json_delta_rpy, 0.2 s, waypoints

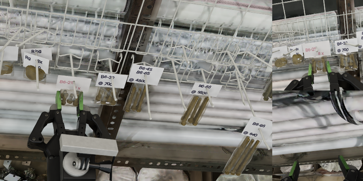R 352 -542 679, 82 2 -57, 1 -100 -2, 88. L 305 69 828, 98 3 22, 3 -100 0, 31. Camera -273 186 1454, 68 -26 -69, -12 -96 25

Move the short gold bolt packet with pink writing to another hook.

{"left": {"position": {"x": 14.7, "y": 0.1, "z": -0.6}, "rotation": {"roll": -0.1, "pitch": -0.3, "yaw": 0.9}, "grip": 0.00}}
